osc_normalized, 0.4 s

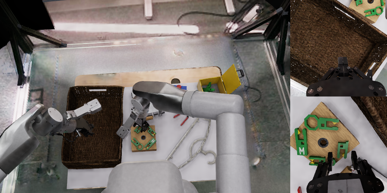R 380 21 82, -14 12 -98, 67 74 0, 36. L 353 213 216, 21 -37 -91, -87 -50 0, 0. Camera 14 -5 1238, 41 -1 -91, -7 -100 -2

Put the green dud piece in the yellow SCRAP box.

[-0.017, 0.024, -0.010, 0.010, -0.002, 0.024, -0.04, 0.000, 0.000, 0.000, 0.000, 0.000, 0.000, 1.00]
